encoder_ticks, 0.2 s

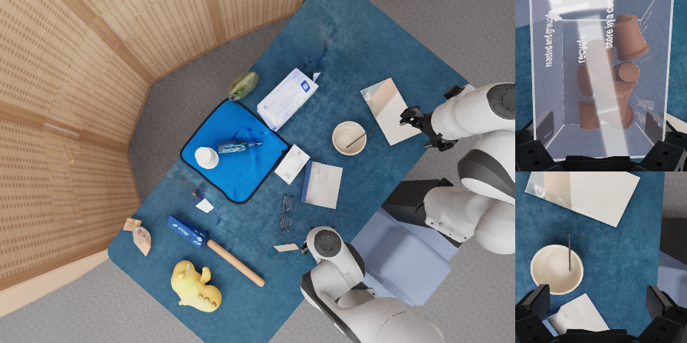R joints 0 -41 0 -154 0 113 46, 331 -252 304, 0 -1 -100, -100 2 0, 85. L joints -9 -3 -9 -166 -4 153 136, 285 159 49, -17 3 -99, 27 96 -1, 78. Camera 569 161 1167, 3 -4 -100, -76 -65 0
2047,1586,2052,301,2043,3333,2572,85,1946,2014,1949,157,2002,3792,3598,78

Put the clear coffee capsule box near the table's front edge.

2047,1586,2052,301,2043,3333,2572,85,1949,2031,1947,170,2037,3798,3575,43
